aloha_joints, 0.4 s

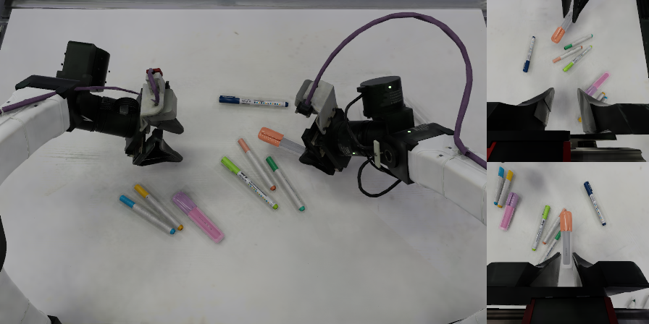R joints 17 98 54 -7 -35 -34, 351 -110 75, 33 70 -63, 89 -45 -4, 22. L joints -8 107 70 -36 59 68, 353 125 104, 4 -87 -50, -100 -5 2, 55. Camera 4 1 802, 41 1 -91, 1 -100 -1
[-0.140, 1.861, 1.227, -0.633, 1.034, 1.191, 0.59, 0.294, 1.708, 0.943, -0.114, -0.608, -0.585, 0.24]

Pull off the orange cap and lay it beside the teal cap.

[-0.304, 1.856, 1.210, -0.411, 0.975, 0.943, 0.60, 0.336, 1.840, 1.215, -0.418, -0.786, -0.900, 0.00]
